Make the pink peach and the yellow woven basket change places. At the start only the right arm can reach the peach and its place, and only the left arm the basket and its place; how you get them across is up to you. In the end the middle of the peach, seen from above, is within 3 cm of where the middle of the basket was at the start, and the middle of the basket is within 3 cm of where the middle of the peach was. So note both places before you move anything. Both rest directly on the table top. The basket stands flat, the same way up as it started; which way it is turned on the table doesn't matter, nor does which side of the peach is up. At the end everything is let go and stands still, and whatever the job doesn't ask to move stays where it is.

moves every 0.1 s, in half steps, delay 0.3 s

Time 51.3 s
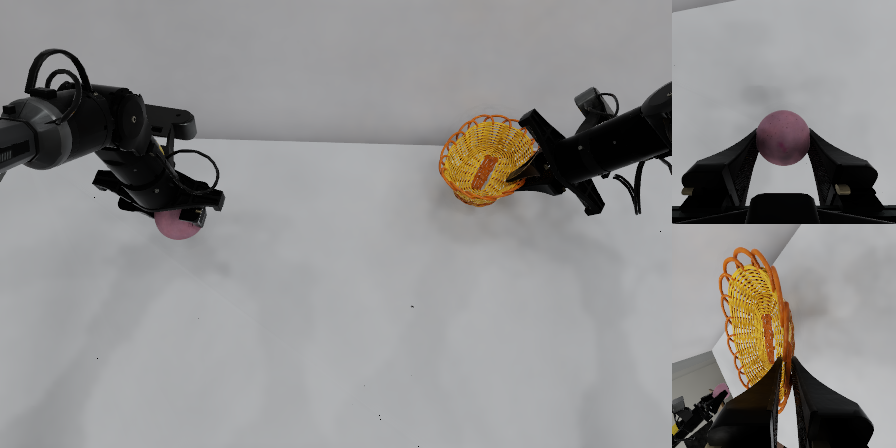C553 R560636366450579536564562454010 L444638355504596527598502479055

R557516513502512502491 L442518535496486498490
R567518513502516502491 L430518544496484498490
R553516509502512502491 L444518531496486498490
R551520509502512502491 L446520531496488498490
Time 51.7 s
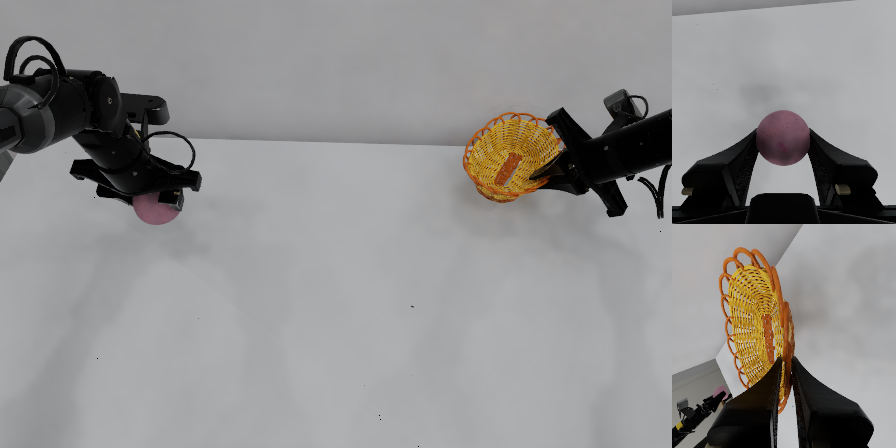C553 R569637368451578540560563451010 L435638362502596527599502488055

R555524513502512502491 L442524535496486498490
R565528515502514502491 L434526544496484498490
R553522511502512502491 L447522529496488498490
R545524510502510502491 L447526529496488498490
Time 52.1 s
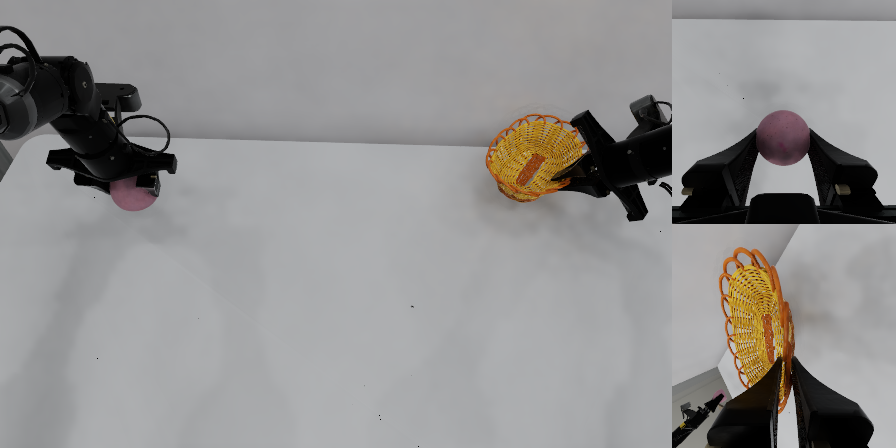C553 R578639369454577543557563447010 L425639368500596527600502496055

R541530510504508502491 L444532533496488498490
R543534510504510502491 L436536541498486498490
R536528508502508500491 L449532527496490498490
R530528508502508500491 L457536520496490498490
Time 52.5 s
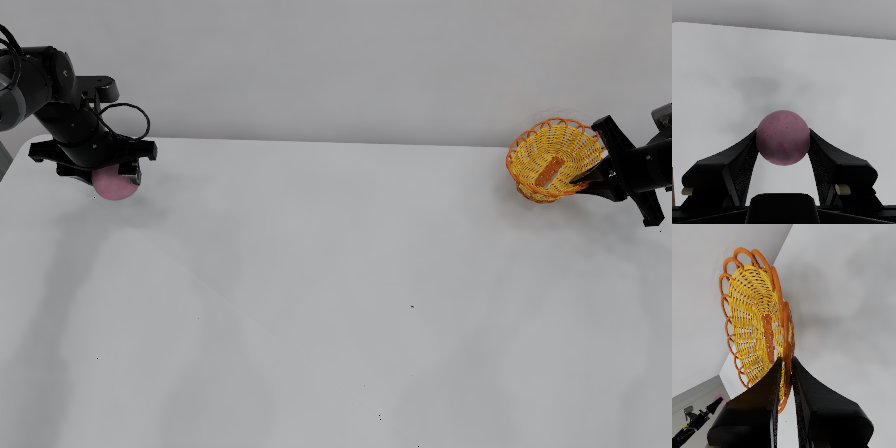C553 R585642370455577546553564444010 L416641375498596527600502503055

R522526509502506500491 L463538518496492498490
R522528507502506500491 L465540520498492498490
R520526507502506500491 L469538514498494498490
R516524507 L476538507498494498490
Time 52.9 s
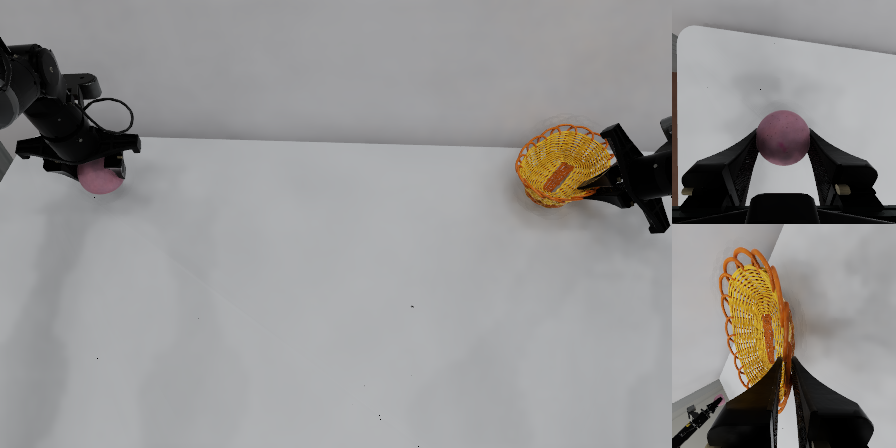C553 R590646370456577547551564443010 L408645380496596526600502508055

R514522507 L482536505
R512520507 L488534505
R512518505 L488530505
R512516505 L490526503
